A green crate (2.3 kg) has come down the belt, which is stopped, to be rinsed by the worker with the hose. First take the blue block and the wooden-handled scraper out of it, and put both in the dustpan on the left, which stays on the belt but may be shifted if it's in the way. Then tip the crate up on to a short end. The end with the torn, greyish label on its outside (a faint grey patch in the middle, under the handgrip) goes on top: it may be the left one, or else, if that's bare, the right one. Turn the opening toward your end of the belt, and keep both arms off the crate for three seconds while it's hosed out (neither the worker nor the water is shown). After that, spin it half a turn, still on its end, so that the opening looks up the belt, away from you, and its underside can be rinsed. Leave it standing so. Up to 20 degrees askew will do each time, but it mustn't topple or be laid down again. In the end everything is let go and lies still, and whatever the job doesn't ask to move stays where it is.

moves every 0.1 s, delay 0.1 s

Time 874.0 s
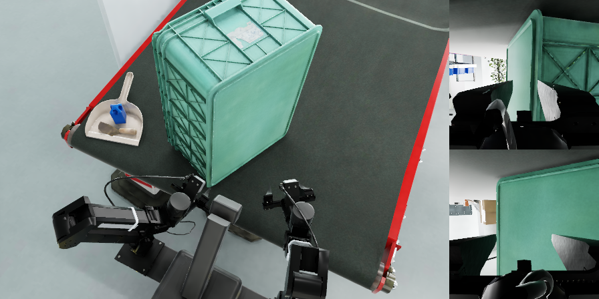C558 R549791401483521596402498483084 L488802402554535577419497558031

L531509504502490495500
L526508512502488495500
L519506520503487495500
L511503525503487496500
L506502527503488498500
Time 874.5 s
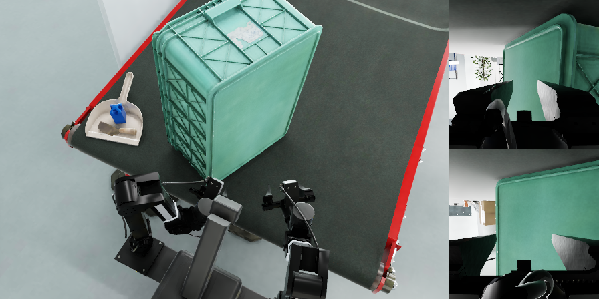C558 R549792401482521596402498482084 L501808407543532584411499546031

L498500521502492499500
L493501515501497500500
L491501510
L491501508
L491501506499502501500
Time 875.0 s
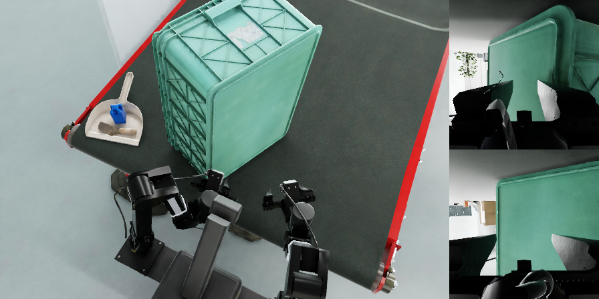C558 R549792400482522596402498482084 L499808415536529589408500538031

L490501506
L486502508499500502500
L482502511499498503500
L477502516499497504500
L473502518500497504500
